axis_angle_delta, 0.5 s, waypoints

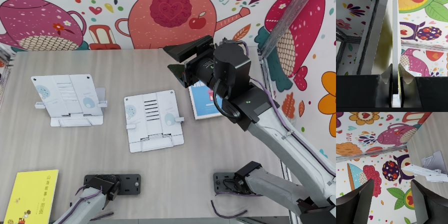R 317 17 320, 78 55 -28, -24 -16 -96, 60. L -147 448 48, 42 88 -20, 10 18 98, 7. Camera -23 28 810, 35 0 -94, -2 -100 -1

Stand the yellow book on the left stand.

right gripper: 6.0
left position: 9.3 5.6 14.0; rotation: -0.24 -0.10 -0.97 11.5; gripper: 0.0
